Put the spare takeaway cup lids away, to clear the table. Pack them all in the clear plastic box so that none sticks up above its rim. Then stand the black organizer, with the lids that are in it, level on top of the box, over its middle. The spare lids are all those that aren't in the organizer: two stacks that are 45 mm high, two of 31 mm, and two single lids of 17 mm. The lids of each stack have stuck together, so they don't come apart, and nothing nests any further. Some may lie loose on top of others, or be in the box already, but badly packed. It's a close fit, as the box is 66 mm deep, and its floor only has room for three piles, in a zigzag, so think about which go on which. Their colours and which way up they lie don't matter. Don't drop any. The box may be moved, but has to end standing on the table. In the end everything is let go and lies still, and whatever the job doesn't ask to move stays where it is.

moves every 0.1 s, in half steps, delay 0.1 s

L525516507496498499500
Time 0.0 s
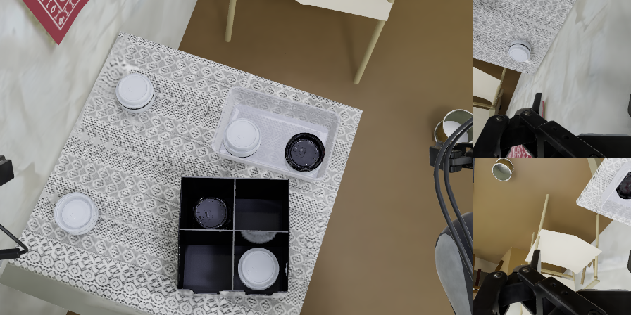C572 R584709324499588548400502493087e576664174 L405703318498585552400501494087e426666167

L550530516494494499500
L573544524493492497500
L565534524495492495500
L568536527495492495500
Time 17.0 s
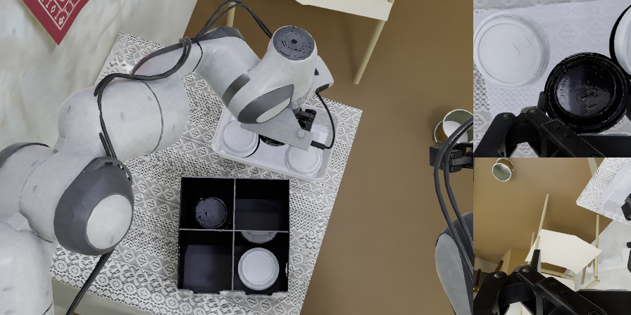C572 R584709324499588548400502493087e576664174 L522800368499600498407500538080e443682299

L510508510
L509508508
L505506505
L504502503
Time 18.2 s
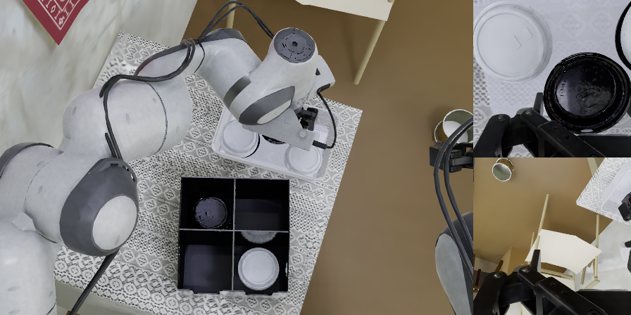C572 R584709324499588548400502493087e576664174 L524801369500600500407500537086e444682299

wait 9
L498470500
L498440500
L491424496500508500500
L481418490498518500500
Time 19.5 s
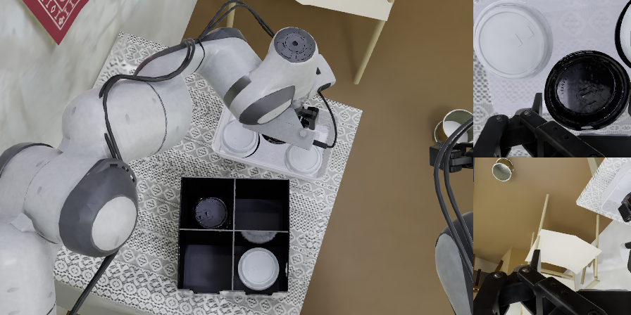C572 R584709324499588548400502493087e576664174 L524799370500600501407500538087e443681298

L469434480496532501500
L460454472493544503500
L455472469491552504500
L453482467491556504500
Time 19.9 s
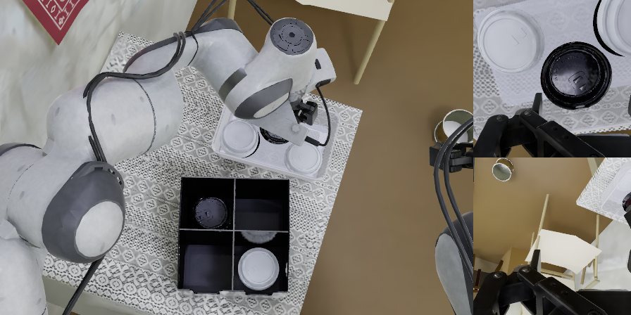C572 R584709324499588548400502493087e576664174 L523791370501600503414499551087e440676296

L453484467493558503500
L453484469493558503500
L464482475495542503500
L467482480497540504500
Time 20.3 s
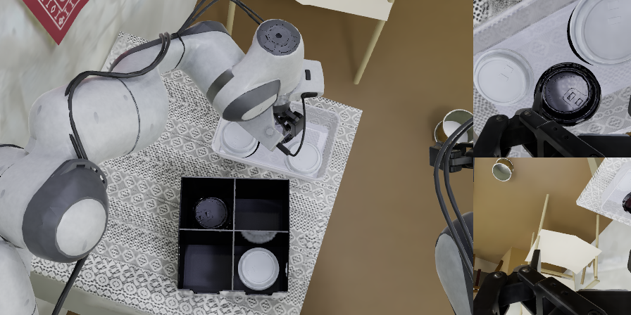C572 R584709324499588548400502493087e576664174 L517791367501600500430501571087e436674296

L471482480499540504500
L471482482499540504500
L468482484500538502500
L468482488502536502500
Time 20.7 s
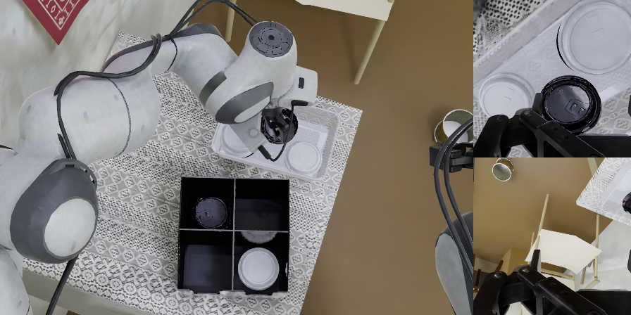C572 R584709324499588548400502493087e576664174 L515791365501600499443501582087e433672295

L468482488502536502500
L473482491502534502500
L481482492502524502500
L487484495502516502500
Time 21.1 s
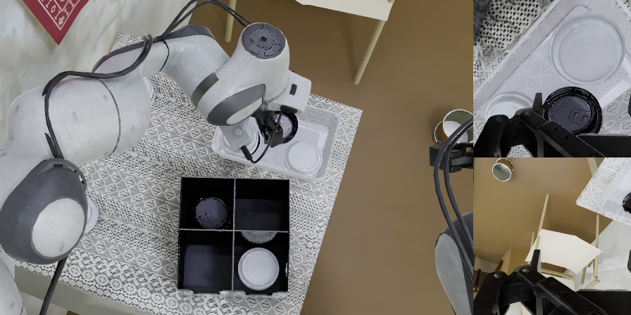C572 R584709324499588548400502493087e576664174 L511790364501600499456501590087e431671295

L491484496502510502500
L493484497502508502500
L492484499502508500500
L490484498502508500500
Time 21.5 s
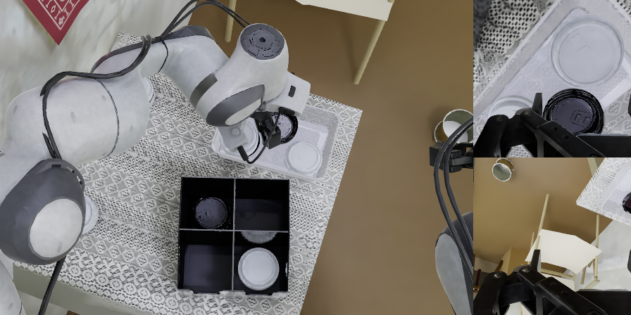C572 R584709324499588548400502493087e576664174 L511790364501600499459501591087e430670294

L490486498
L492490499
L496496499
hold
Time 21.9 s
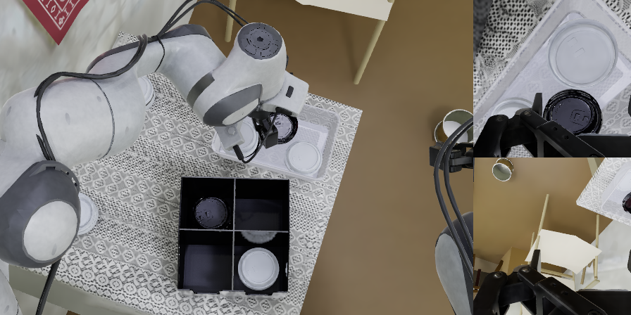C572 R584709324499588548400502493087e576664174 L510788363501600500461501592087e429669293

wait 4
L502520502
L504540503
L504558503
L507570505
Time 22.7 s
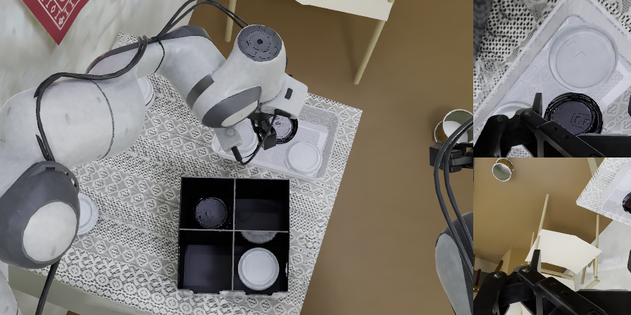C572 R584709324499588548400502493087e576664174 L509790363500600500462500593087e429669294

L511562504
L502548500
L494532499
L488522500
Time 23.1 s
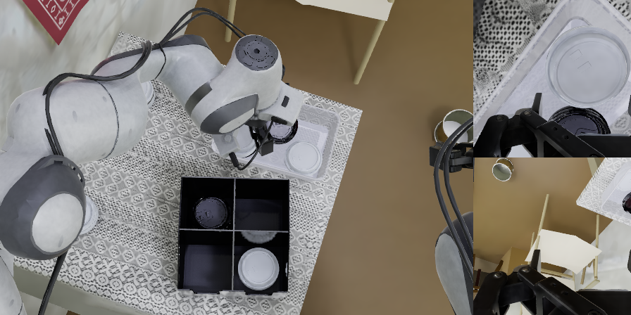C572 R584709324499588548400502493087e576664174 L508797362500600499463501593087e430672296

L490514500
L488510498
L486508497
L483506495
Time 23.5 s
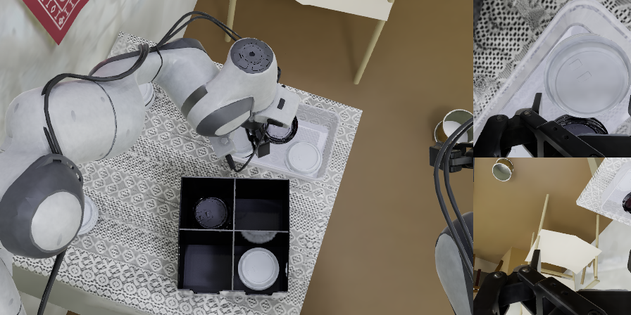C572 R584709324499588548400502493087e576664174 L507799362500600499463501593087e429672296

L481504494
L479500494
L483498495
L489496496
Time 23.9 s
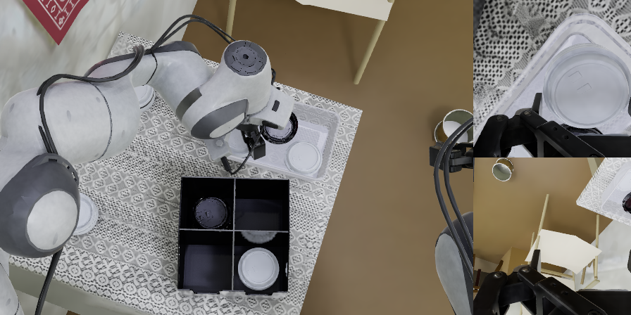C572 R584709324499588548400502493087e576664174 L504800361501600499462502593087e428672296

L494496497
L498496500
hold
hold
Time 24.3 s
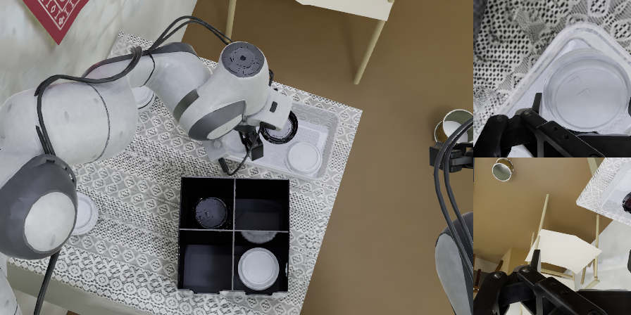C572 R584709324499588548400502493087e576664174 L503799361501600499462501593087e427671295

hold
hold
hold
hold
